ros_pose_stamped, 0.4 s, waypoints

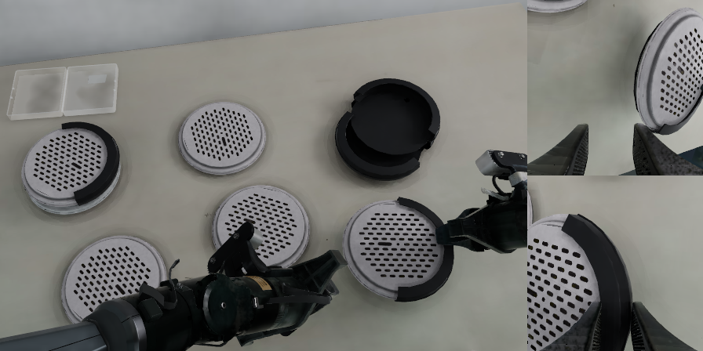R 242 -331 73, 30 49 -82, 7 -87 -49, 22. L 180 -126 95, 19 -62 -76, 27 -71 65, 32. Camera 7 -28 709, 50 -8 -86, -16 -99 0
right_pose: {position: {x: 0.2415, y: -0.3311, z: 0.0730}, orientation: {x: -0.954, y: 0.003, z: -0.157, w: 0.255}}
right_gripper: {position: 0.0221}
left_pose: {position: {x: 0.1798, y: -0.1256, z: 0.0950}, orientation: {x: 0.923, y: 0.163, z: 0.043, w: 0.346}}
left_gripper: {position: 0.0322}

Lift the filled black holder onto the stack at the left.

right_pose: {position: {x: 0.2675, y: -0.2784, z: 0.0840}, orientation: {x: -0.953, y: 0.029, z: -0.163, w: 0.253}}
right_gripper: {position: 0.0000}
left_pose: {position: {x: 0.1728, y: -0.0919, z: 0.1004}, orientation: {x: 0.898, y: 0.239, z: 0.090, w: 0.359}}
left_gripper: {position: 0.0325}
